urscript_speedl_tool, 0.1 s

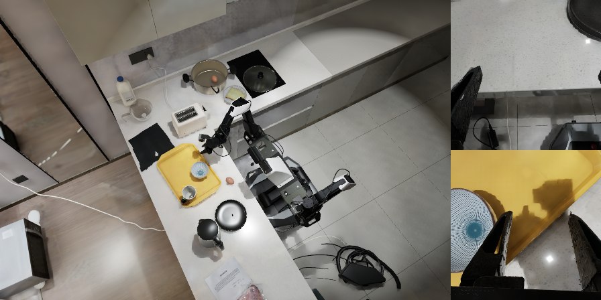R -149 1750 934, -69 73 0, 18 17 97, 49. L 339 1726 461, -81 41 -41, -44 2 90, 100. Camera 1865, 0 88 47, 100 0 0

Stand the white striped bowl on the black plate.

speedl(in_tool([-0.023, -0.141, 0.008, 0.08, -0.05, 0.02]), a=5) # right
rq_move(133) # right
speedl(in_tool([0.000, 0.000, 0.000, 0.00, 0.00, 0.00]), a=5) # left
rq_move(1) # left
